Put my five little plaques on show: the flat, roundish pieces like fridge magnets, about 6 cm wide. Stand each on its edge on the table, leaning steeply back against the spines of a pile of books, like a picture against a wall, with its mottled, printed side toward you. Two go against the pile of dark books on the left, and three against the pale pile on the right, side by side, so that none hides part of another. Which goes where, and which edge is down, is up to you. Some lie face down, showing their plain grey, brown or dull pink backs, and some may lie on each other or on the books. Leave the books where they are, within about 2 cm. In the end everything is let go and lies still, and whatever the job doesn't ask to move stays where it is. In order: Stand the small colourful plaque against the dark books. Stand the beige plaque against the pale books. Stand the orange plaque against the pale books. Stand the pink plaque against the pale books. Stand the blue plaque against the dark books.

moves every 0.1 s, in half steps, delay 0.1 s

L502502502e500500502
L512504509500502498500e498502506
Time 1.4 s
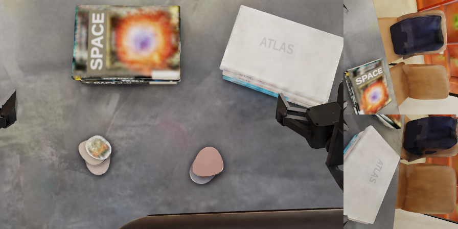C577 R561688306483555582598500520107e578649178 L427659300523558578596499473107e436653187

L525510519500504494500e495502512
L538514530500506492500e493504520
L548518535500508492500e491504526
L562522540499510490500e488506531
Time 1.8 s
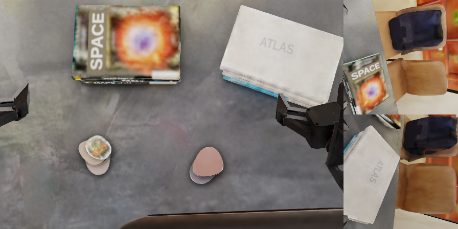C577 R561688306483555582598500520107e578649178 L433661304527557577595495470107e435654189

L572526544497510490500e484506537
L582528545497512490500e484504541
L590532541495512490500e484504543
L598538536491512489500e481502547
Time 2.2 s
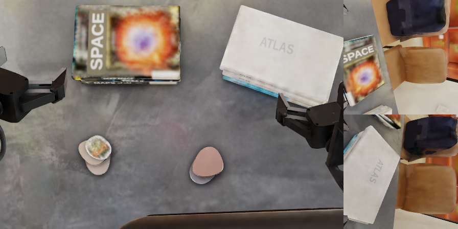C577 R561688306483555582598500520107e578649178 L448667313537556574592487464107e432655196

L603542528489514489500e479500551
L601546518486514493500e479498551
L598552508482514495500e479496553
L594556497480514499500e479494555
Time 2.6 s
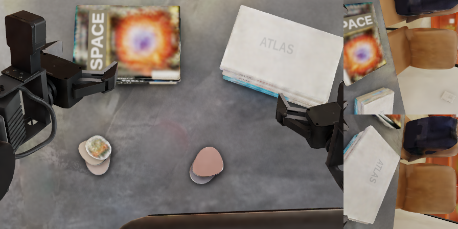C577 R561688306483555582598500520107e578649178 L469676317547560565588477458107e429655205

L583562489478512503500e477492555
L573566476476512507500e477490555
L558570467473510510500e477486553
L542572458473510514500e477484553
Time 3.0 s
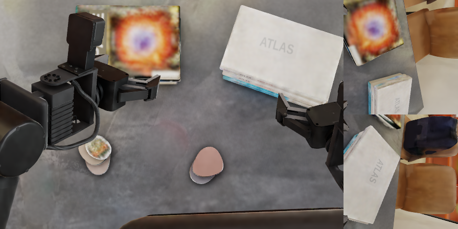C577 R561688306483555582598500520107e578649178 L485689313551570550585470456107e424653215

L523572453473508518500e475482551
L505572448473508522500e477480549
L489570447473506524500e477480547
L473566446472504526500e480478543
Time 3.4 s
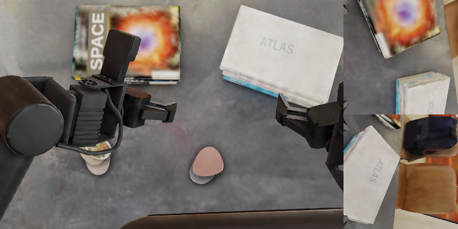C577 R561688306483555582598500520107e578649178 L490704302543585532586472457107e420650224

L457560449472504528500e480478541
L447554453474504531500e480476539
L438546458478502531500e480476533
L434538460480500529500e480478527
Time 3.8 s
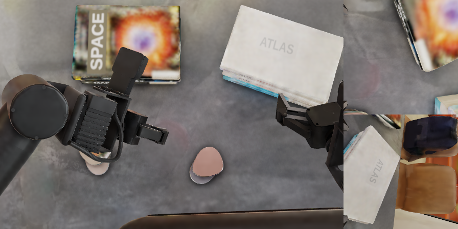C577 R561688306483555582598500520107e578649178 L482715291526596513590481460107e416645232

L432530464480500527500e483480523
L434524470483500525500e485480521
L437518476487500523500e485482519
L443512481489500519500e487484515
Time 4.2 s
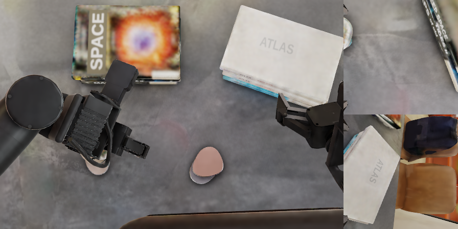C577 R561688306483555582598500520107e578649178 L469721283508600500592493462107e413642236

L455508485491498516500e491488512
L464504492493498512500e493490510
L478504495496500508500e498494506
L490502499e500498504
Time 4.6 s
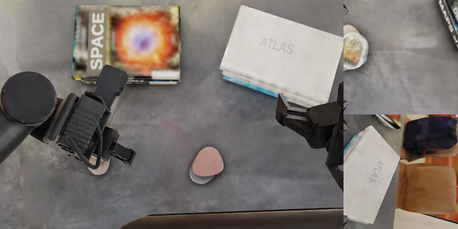C577 R561688306483555582598500520107e578649178 L461723280498600494593499463107e411640238

hold
hold
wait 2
L498504502500500500494
L496508502500500498494
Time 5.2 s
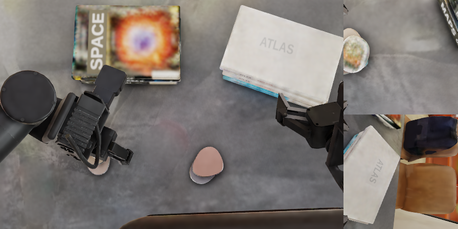C577 R561688306483555582598500520107e578649178 L460723280497600493593500463106e411639238

L498508502500500498495
L498504502
L498506502500500500493e493488512
L498508502500500500493e491488514
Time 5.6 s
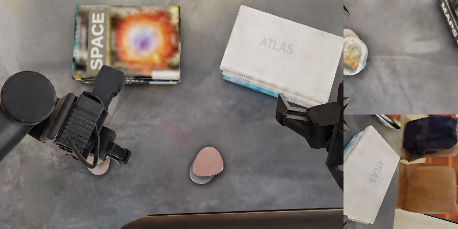C577 R561688306483555582598500520107e578649178 L460724280498600493593499463101e411639239

L492510504500500502494
L496506504
L498506502
L502508500
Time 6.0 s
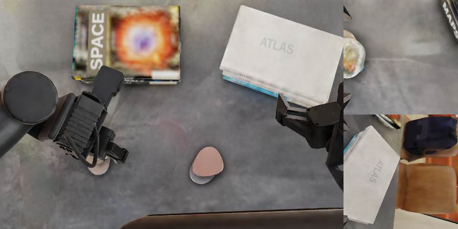C577 R561688306483555582598500520107e578649178 L459726281497600493593500463095e410638240

L500510500
L502508500
L502508498e496492508
L502510498e496492508
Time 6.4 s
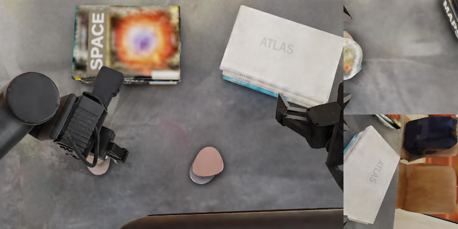C577 R561688306483555582598500520107e578649178 L459728281498600493593500463095e411638240

L496510502
L498506502
L500506500
L502508500
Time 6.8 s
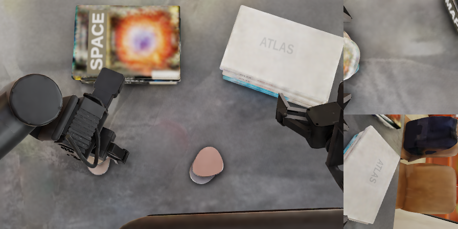C577 R561688306483555582598500520107e578649178 L459729281497600493593500463095e410637241

L502510500
L502508500
L502506500
L502506500
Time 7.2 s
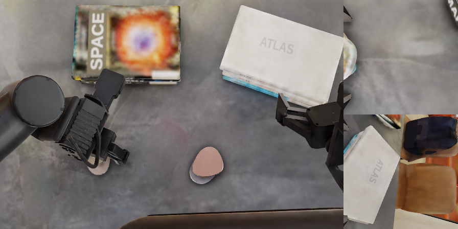C577 R561688306483555582598500520107e578649178 L459731281497600493593500463095e411638242

L502506500
L502506500
L502506500
L500500500
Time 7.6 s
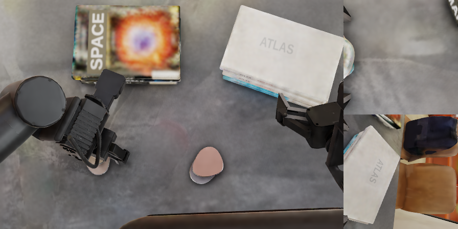C577 R561688306483555582598500520107e578649178 L459732281497600493593500463095e411638242

L500500500
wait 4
L500472498
L500444496
L500458502502500500460
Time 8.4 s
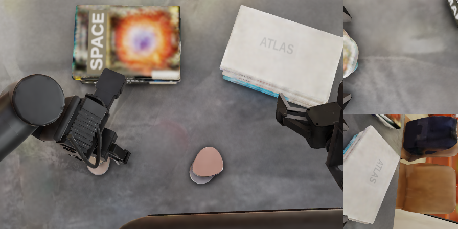C577 R561688306483555582598500520107e578649178 L460728280497600493593500463095e411637242

L498486504502500500460
L500500502500500500460
L500500500500500500476
L500500500500500500488
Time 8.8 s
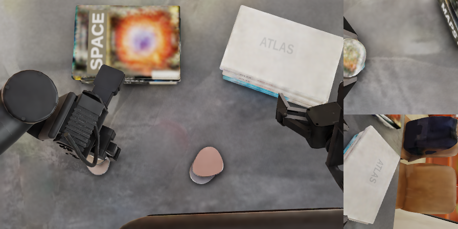C577 R561688306483555582598500520107e578649178 L459725281497600493593500463055e409636241

L500500502500500500488
L500500500500500500489
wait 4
L500474502
L500450502502500500490
L499458516518496495490
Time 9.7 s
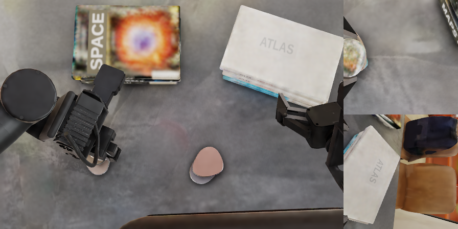C577 R561688306483555582598500520107e578649178 L460722280497600493593500463055e408636240

L501476526533490492490
L503492518537486488490
L505502516541486488490
L503506514541486488490
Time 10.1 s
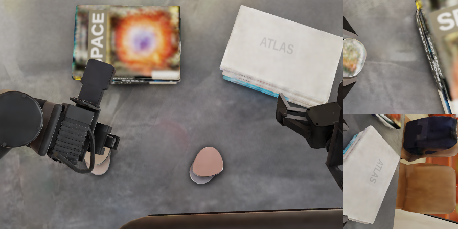C577 R561688306483555582598500520107e578649178 L460717288503598518596503471055e401634232

L505508510539488486490
L505508512539488488490
L505508510539486488490
L507510510539486486490
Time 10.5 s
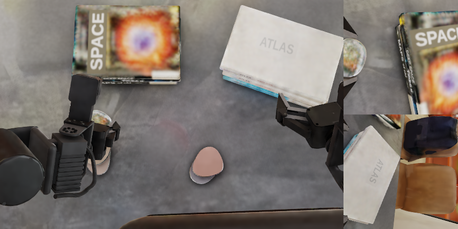C577 R561688306483555582598500520107e578649178 L461717295507587549598502481055e397634220

L506514506537486488490
L505516512537486488490
L509516519539486488490
L507516526539486488490
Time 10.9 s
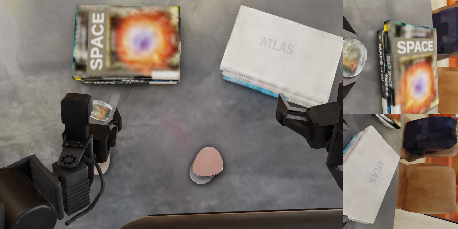C577 R561688306483555582598500520107e578649178 L461716301508567574600498491055e400638211

L510516531537486486490
L506514530533488488490
L506514528529488492490
L503510524522490493490
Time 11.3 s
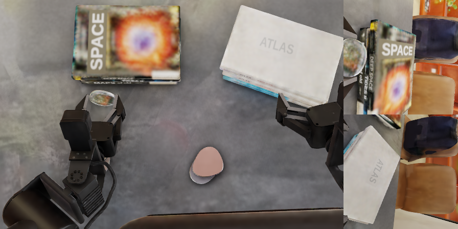C577 R561688306483555582598500520107e578649178 L462718308505544590600491499055e411646207

L505508518516494495490
L499502512508496498490
L500502506
hold
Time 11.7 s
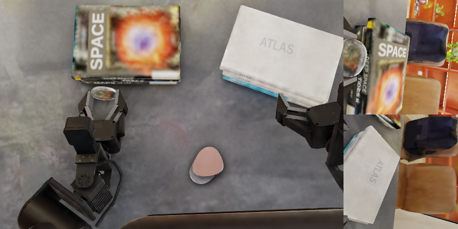C577 R561688306483555582598500520107e578649178 L463719310503535594599488502055e419651207

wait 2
L500500506
L502504508
L501506510
L502504508
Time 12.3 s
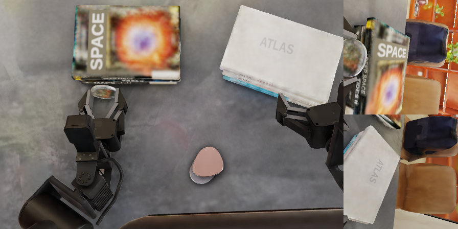C577 R561688306483555582598500520107e578649178 L463720311502535594599489502055e419651207

L502502508
L502504508500498498490
L502506506
L502506504
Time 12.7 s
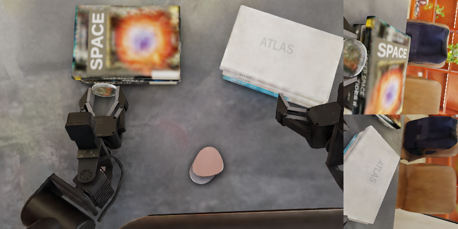C577 R561688306483555582598500520107e578649178 L463721313502535594599488503055e421652208

L500504504
L500504504
L500504504
L502504504
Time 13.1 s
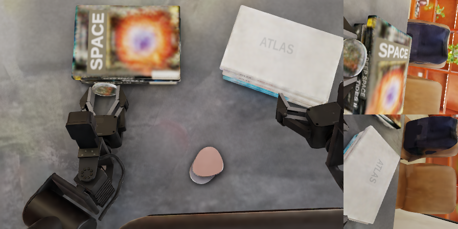C577 R561688306483555582598500520107e578649178 L463722313501535594599488503055e422652209

L502504504
L502504504
L500504504
L500504504
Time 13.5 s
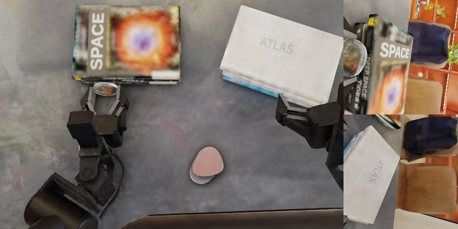C577 R561688306483555582598500520107e578649178 L463723314501535594599488503055e423653209

L500504504
L500506504
L500500500
L500500500
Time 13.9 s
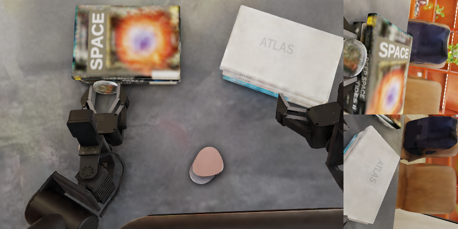C577 R561688306483555582598500520107e578649178 L463723315502535594599488503055e424653210

hold
hold
hold
L500502498500500500514
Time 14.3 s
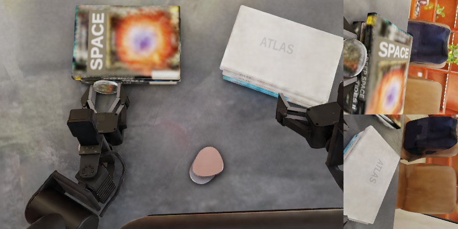C577 R561688306483555582598500520107e578649178 L463723315502535594599488503055e424653210

L500500498500500500510
L500500500500500500507
hold
hold
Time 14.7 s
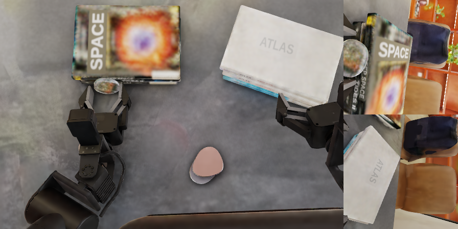C577 R561688306483555582598500520107e578649178 L463723315502535594599488503064e423653210

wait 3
L501498488
L499496478
L498494462494502502500
L499492452490504503500
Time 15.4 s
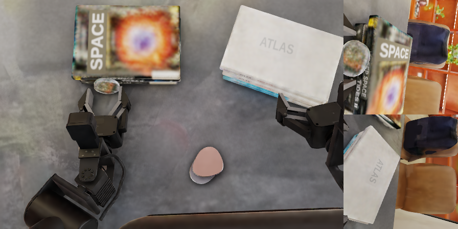C577 R561688306483555582598500520107e578649178 L463722312501535594599488503064e421652209

L495494450476510505507
L493500450463514508507
L488492457459518512510
L492492457457518512507
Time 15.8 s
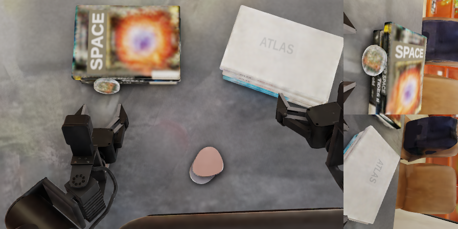C577 R561688306483555582598500520107e578649178 L462723302505554584600493499070e409645206

L490486463459518510509
L490486465461518510507
L486486469461516512509
L488486471461516512507
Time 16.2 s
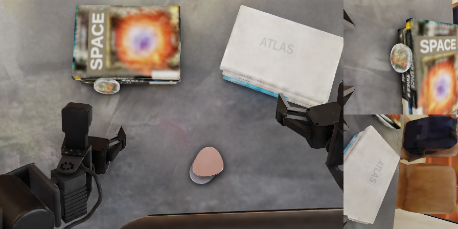C577 R561688306483555582598500520107e578649178 L460723291509579560599498488080e398636211

L489486479467516510508
L489486485471514508505
L490490491480508505505
L492490500488506503500
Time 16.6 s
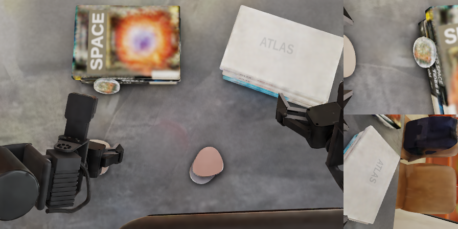C577 R561688306483555582598500520107e578649178 L459722284509592537598499478089e395632218

L494496500494502504500
L496496506
L500498506
L500498504
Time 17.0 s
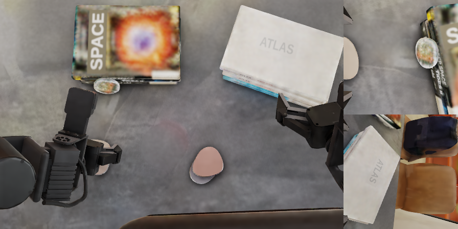C577 R561688306483555582598500520107e578649178 L458722284508594533597500476090e395631220

L500498504
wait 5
L500504502500498500493
L502508502500494500493
L502510502500492500494
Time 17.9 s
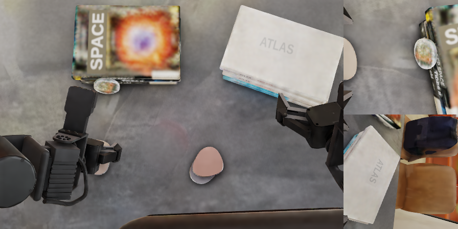C577 R561688306483555582598500520107e578649178 L458722285508594534597500477088e395632220

L502512500498494500500
L500512498
L500512500500496500500
L500512500
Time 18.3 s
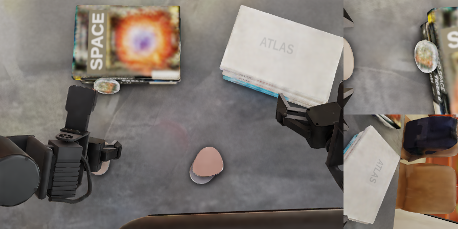C577 R561688306483555582598500520107e578649178 L458724285506594534598500481084e397633220

L502512496
L500512494
L502514494
L502516494
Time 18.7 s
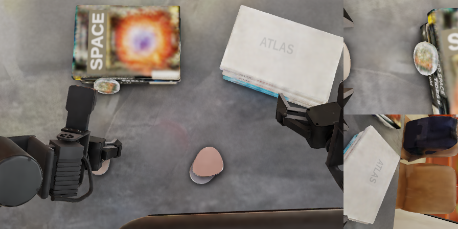C577 R561688306483555582598500520107e578649178 L458725286506594534598501482084e398634220

L502514494
L502510494
L502508494
L502510494
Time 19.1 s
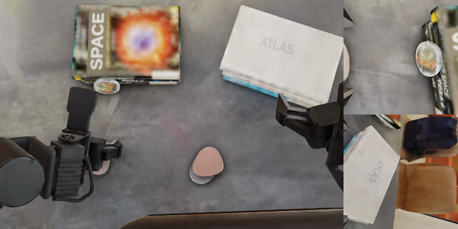C577 R561688306483555582598500520107e578649178 L458727286506594534598501482084e398635220

L502510494
L502510494
L502510494
L502510494
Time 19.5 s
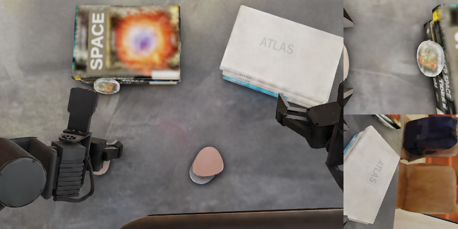C577 R561688306483555582598500520107e578649178 L458729286506594534598501482084e399635220

L502510494
L502510494
L500500500
L500500500500500500500
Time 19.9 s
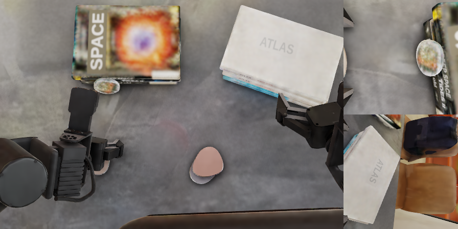C577 R561688306483555582598500520107e578649178 L458729286506594535598500482084e399636220

hold
hold
L500502496
L500502496
